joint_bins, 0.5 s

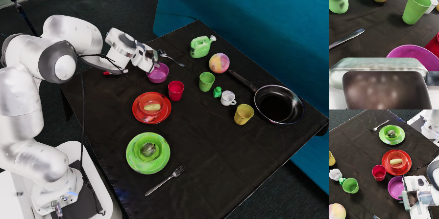R joints 38 29 -12 -105 -69 133 149, 648 229 76, 60 -53 -60, -50 -83 23, 5. Camera 230 -435 860, 31 44 -84, 82 -57 0

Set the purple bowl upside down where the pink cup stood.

128 127 128 128 128 128 127 0
